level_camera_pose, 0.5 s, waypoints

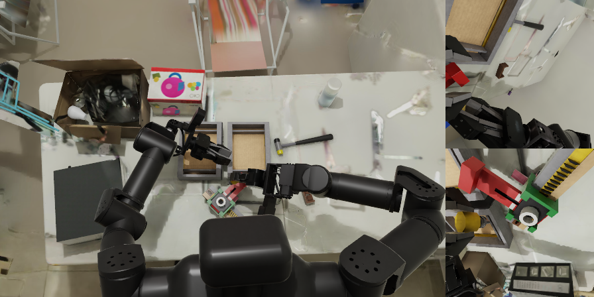R 31 1153 299, -69 69 23, -71 -71 1, 26. L -4 1156 373, 91 29 -30, -6 -62 -79, 40. Camera 1308, -1 94 33, 100 1 0
R508788325431569523429429501026 L499789343591529470494438421040

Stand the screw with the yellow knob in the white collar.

R501784315449582526418463456000 L499789343591529470494438422040
